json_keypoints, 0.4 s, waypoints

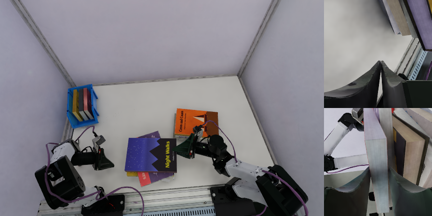R 188 -52 162, 39 91 -14, -4 -13 -99, 26. L 166 262 85, 16 -83 -53, -59 -51 63, 0. Camera -101 14 976, 54 -2 -84, -7 -100 -2
{"right": {"points": [141.7, -161.6, 178.8, 189.3, -49.2, 185.0, 187.4, -55.3, 139.4]}, "left": {"points": [146.8, 362.3, 148.2, 160.3, 257.1, 91.3, 172.1, 267.3, 78.7]}}

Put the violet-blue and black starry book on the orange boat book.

{"right": {"points": [140.4, -163.2, 198.4, 187.1, -52.3, 198.6, 186.7, -53.9, 178.7]}, "left": {"points": [146.9, 362.1, 148.3, 160.4, 256.9, 91.3, 172.1, 267.1, 78.8]}}
